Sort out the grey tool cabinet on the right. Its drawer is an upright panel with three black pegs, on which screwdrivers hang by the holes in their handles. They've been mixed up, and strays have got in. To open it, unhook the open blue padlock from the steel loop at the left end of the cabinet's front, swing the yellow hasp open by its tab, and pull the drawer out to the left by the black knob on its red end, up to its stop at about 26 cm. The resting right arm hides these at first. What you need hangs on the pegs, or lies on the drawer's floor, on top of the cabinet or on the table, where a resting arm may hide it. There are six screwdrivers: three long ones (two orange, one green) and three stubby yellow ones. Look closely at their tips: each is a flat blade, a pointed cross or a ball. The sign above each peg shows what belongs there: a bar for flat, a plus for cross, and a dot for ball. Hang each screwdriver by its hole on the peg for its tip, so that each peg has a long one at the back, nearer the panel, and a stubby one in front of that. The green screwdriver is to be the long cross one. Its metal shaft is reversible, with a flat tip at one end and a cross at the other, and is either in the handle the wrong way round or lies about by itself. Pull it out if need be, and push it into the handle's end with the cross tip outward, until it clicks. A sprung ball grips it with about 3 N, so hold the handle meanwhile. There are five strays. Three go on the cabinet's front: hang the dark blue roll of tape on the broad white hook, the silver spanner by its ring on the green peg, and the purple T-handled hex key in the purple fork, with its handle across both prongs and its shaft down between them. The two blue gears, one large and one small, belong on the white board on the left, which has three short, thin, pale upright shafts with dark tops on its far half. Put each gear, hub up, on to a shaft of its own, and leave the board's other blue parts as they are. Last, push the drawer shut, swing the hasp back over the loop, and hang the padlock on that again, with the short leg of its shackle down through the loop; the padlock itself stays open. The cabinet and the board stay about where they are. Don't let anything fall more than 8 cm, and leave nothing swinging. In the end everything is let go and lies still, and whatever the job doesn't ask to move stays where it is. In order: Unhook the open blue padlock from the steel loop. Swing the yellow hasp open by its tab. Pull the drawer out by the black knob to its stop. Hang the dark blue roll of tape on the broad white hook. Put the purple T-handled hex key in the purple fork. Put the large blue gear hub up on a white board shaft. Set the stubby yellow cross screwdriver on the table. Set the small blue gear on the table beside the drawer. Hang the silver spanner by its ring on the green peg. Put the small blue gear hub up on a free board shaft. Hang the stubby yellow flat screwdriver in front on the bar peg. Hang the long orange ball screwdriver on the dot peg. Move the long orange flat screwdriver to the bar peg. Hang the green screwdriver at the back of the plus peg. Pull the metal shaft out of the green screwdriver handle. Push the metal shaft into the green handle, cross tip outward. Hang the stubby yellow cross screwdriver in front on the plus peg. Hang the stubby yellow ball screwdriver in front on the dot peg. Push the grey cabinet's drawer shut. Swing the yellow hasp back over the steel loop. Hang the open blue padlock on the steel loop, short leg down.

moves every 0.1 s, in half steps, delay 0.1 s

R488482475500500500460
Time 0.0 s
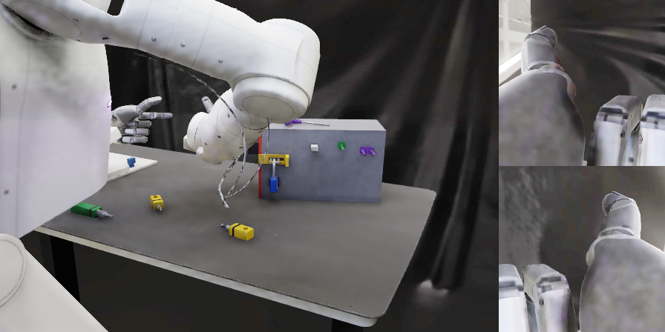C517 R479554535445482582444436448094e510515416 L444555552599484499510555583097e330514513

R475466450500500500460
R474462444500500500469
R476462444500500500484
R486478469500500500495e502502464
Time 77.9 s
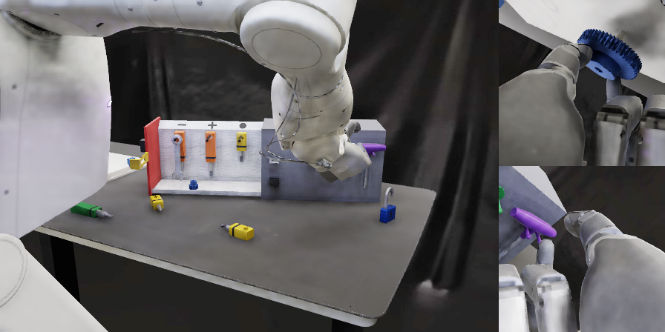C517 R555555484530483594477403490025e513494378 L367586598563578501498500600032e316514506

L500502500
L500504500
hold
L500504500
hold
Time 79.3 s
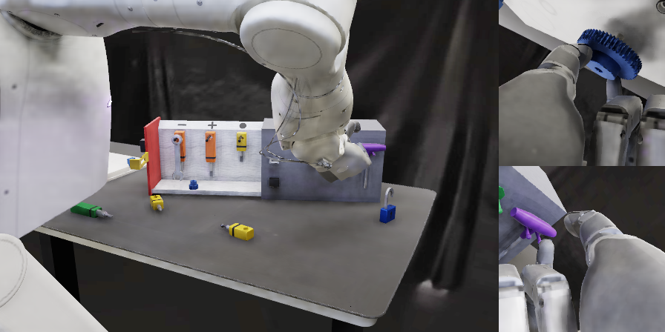C517 R555555484530483594477403490025e513494378 L367588598563578501498500600032e316515506

L500502500
L500504500
L500504500
L500504500
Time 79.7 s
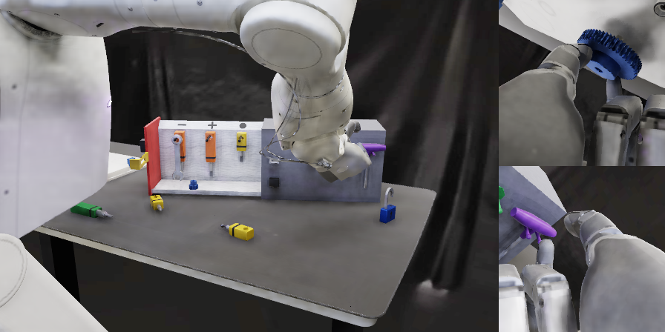C517 R555555484530483594477403490025e513494378 L367588598563578501499500600032e317515506

L500506500
L500508500
L500506500
L500506500
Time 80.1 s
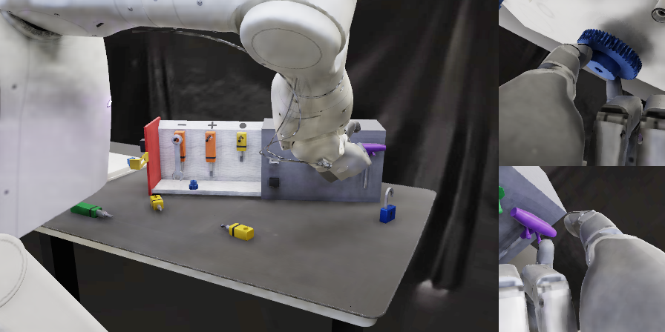C517 R555555484530483594477403490025e513494378 L367589598563578501499500600032e318516506

L498508500
L498506500
L500506500
L498508500
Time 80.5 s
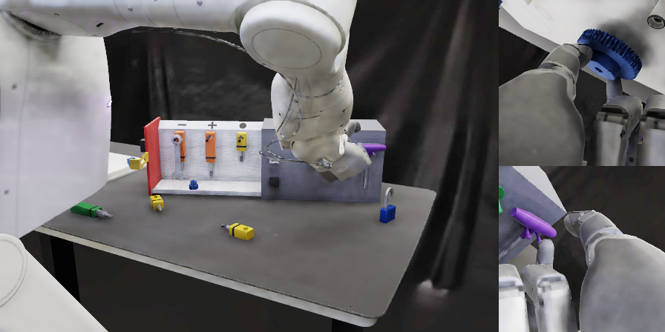C517 R555555484530483594477403490025e513494378 L367590598563578501499500600032e318516506

L498506500
L500506500
L498508500
L498506500
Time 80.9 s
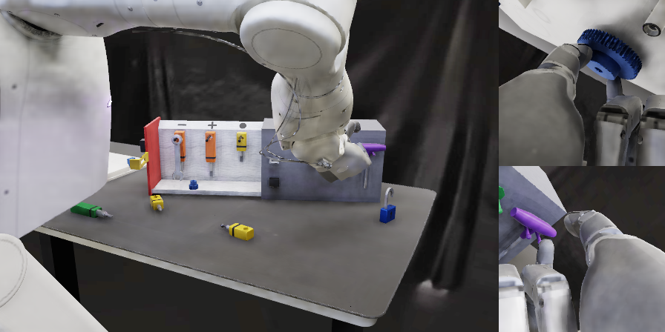C517 R555555484530483594477403490025e513494378 L367591598563578501499500600032e319517506

hold
hold
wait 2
L500500500500500500516
L500496500500500500516
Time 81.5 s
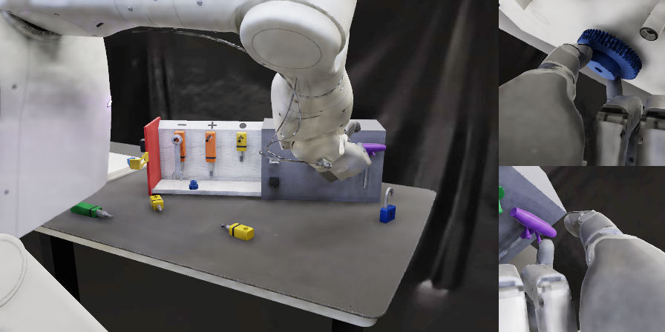C517 R555555484530483594477403490025e513494378 L367591598563578501499500600032e319517506

L500488500500500500513
L500480500
L500462502
L500446502
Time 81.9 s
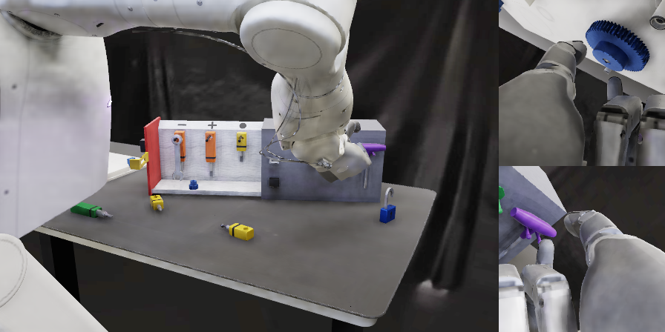C517 R555555484530483594477403490025e513494378 L367587597562578501499500600041e317515506

L498466502
L498490502
hold
hold
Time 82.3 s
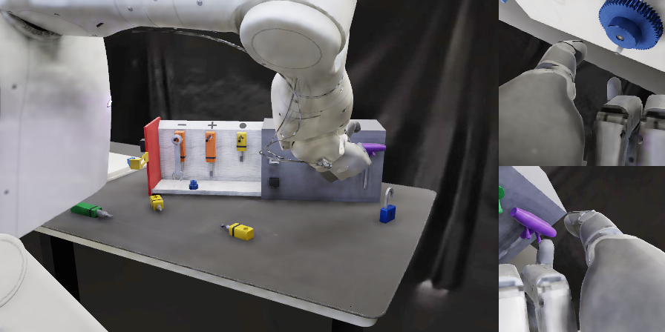C517 R555555484530483594477403490025e513495378 L367583597563578501499500600041e313512505

R496502502498502504500e500500500
R486510503497504514500e500500500
R472522506494506526500e500502502
R455530509492506538500e500502502
R435536512491506546500e500504504
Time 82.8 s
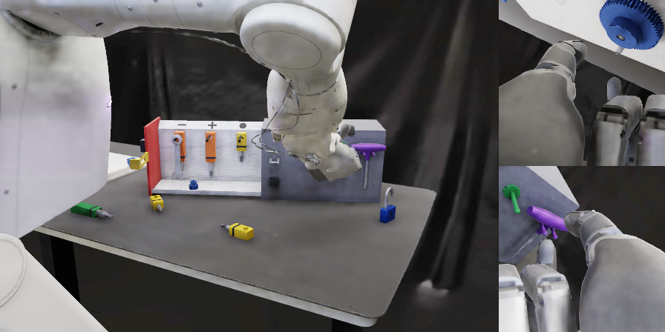C517 R549559485536494593496400495025e513495378 L367583597563578501499500600041e313512505

R417536511489504551500e502504504
R401534510486500555500e500504504
R393526507487498553500e500504504
R391520505487494549500e500504504
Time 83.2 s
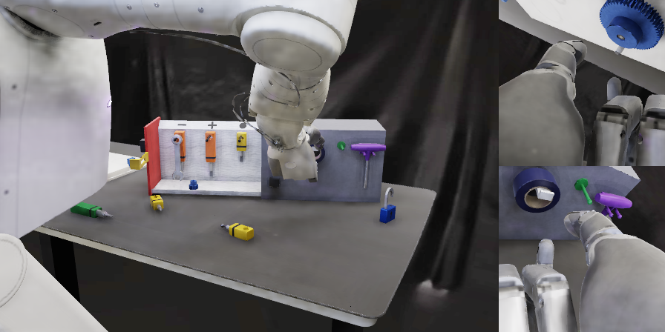C517 R529566487535518592535407504025e514495379 L367583597563578501499500600041e313512505

R402510504489492543500e500504502
R424504501492494534500e500504502
R454502499495496520500e500502502
R482500499498498506500e500500500
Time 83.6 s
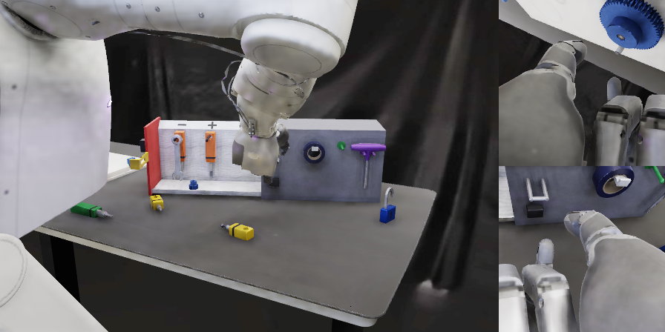C517 R512568487525531592557419512025e514496379 L367583598563578501499500600041e313512505

R496500500
hold
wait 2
R482512505499500510500e501506508
R431540516494494532500e506518532
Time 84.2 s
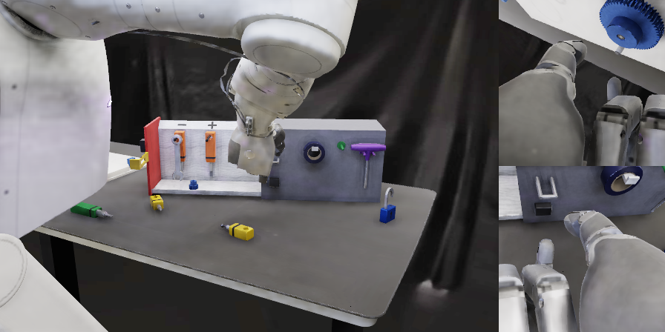C517 R511568488524532592558420512025e514497381 L367583598563578501499500600041e313512505

R370566526486488555500e510530563
R326572529481484571500e510536587
R308562524477484577500e503536600
R315544516475486573500e497530604
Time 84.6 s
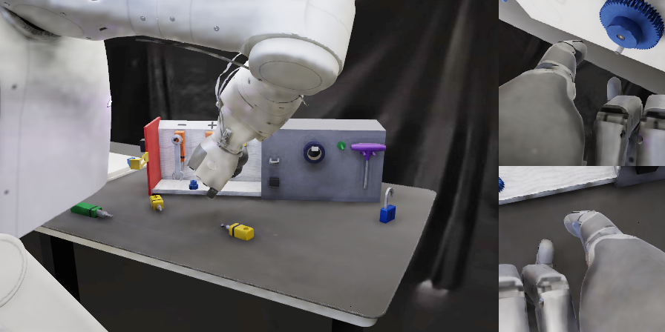C517 R476583493494550587588462528025e515503397 L367583598563578501499500600041e313512505

R341526510476490561500e492520598
R381514504479492545500e489512579
R432506502486496525500e491506550
R476502500495498510500e497502518
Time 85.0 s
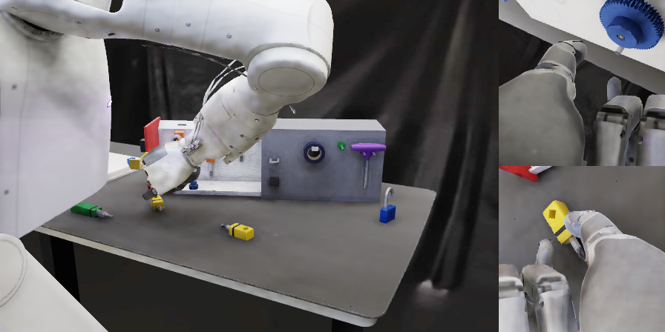C517 R451587494472556578593497536025e514507412 L367583598563578501499500600041e313512505

R496500502
hold
hold
hold
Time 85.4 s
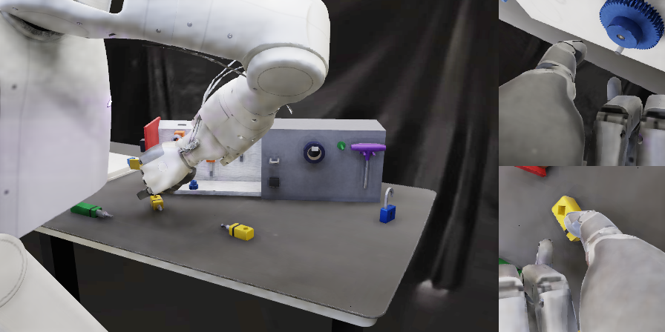C517 R450587494470556577593500537025e513507415 L367583598563578501499500600041e313512505

R498510506500502500512
R497520512500502500512
R497520512500502500506
R495520512
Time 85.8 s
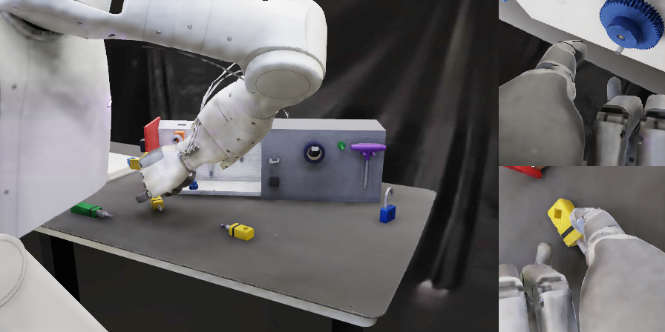C517 R449590496470556578593500536035e513508416 L367583598563578501499500600041e313512505

R495522512
R497514508
R498508506e497496516
R498510506e497496518
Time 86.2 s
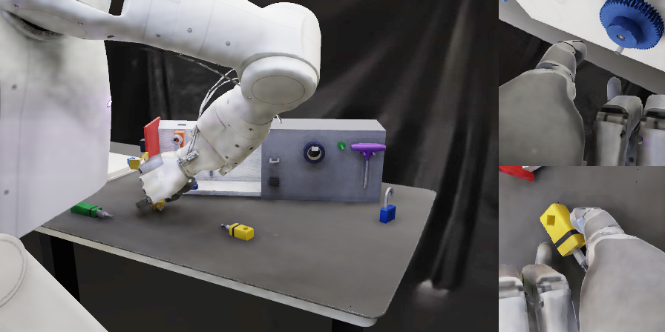C517 R449594498471556578594500535036e511510419 L367583598563578501499500600041e313512505

R498506506
R500504502
R500502502500500500463
R500502500500500500463
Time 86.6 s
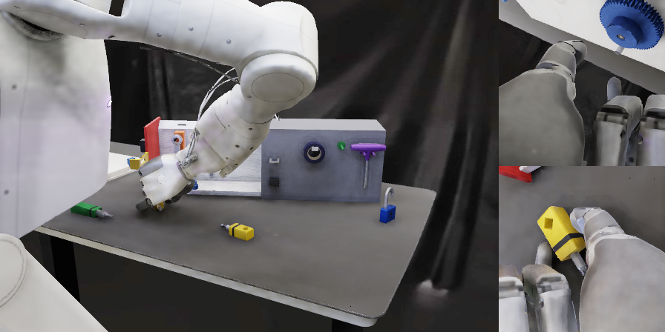C517 R448595499471556578594500535028e511510421 L367583598563578501499500600041e313512505

R500500500500500500483
R500500500500500500483
R500500500500500500483
R500494500
R500486500
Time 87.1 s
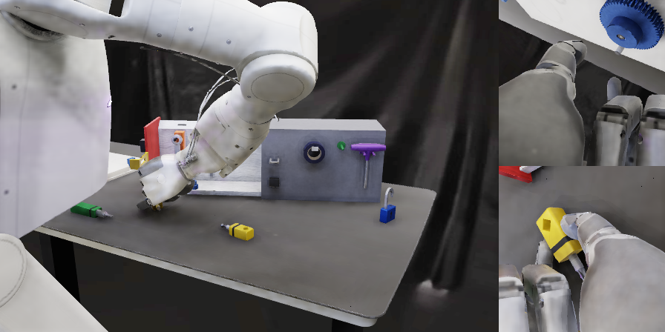C517 R448594498470556578593500536020e511509421 L367583598563578501499500600041e313512505

R502470500
R502454500
R507460484
R512472469
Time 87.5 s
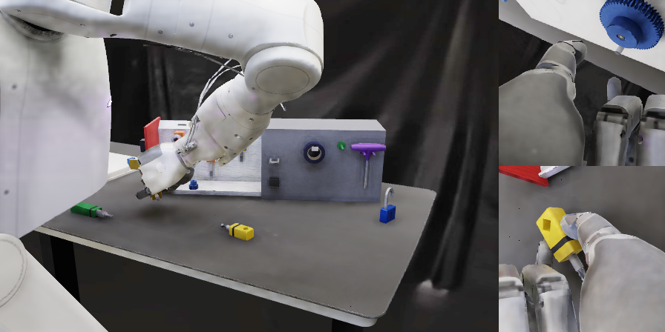C517 R448587497470556578593500536020e513506418 L367583598563578501499500600041e313512505

R509488481
R504498496
hold
Re500492506
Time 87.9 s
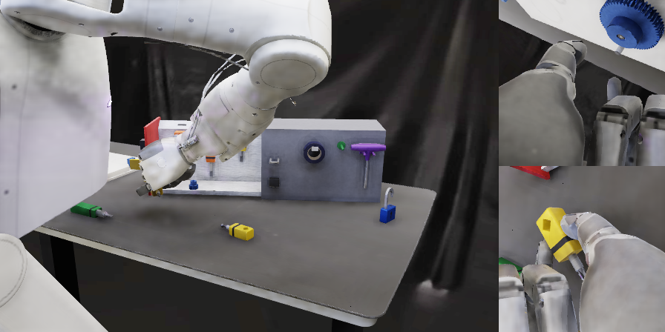C517 R450585495471556578594500535020e514505415 L367583598563578501499500600041e313512505

R504502494e500500494
R515506479502498502490e504508472
R529516450504498504490e507504452
R539520430504498506490e506500436
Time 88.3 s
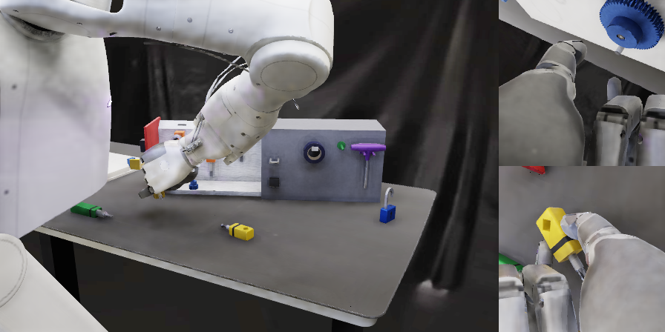C517 R453587489469554578593501537020e515505409 L367583598563578501499500600041e313512505

R542522415500496506490e505496428
R540520406498496504490e503492426
R534516408496496504490e498488432
R525512423496496504490e497488448
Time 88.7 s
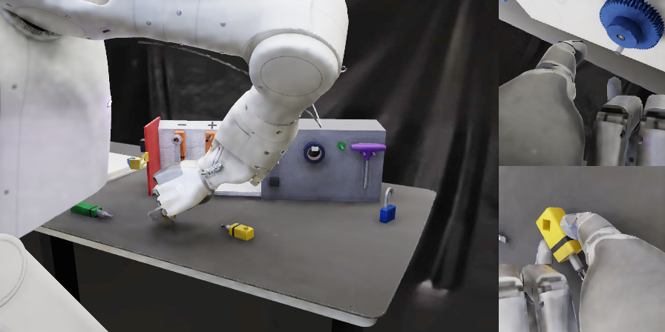C517 R460591472465553577592504539020e515504397 L367583598563578501499500600041e313512505

R515506453e498492470
R505502480e499496488
hold
hold
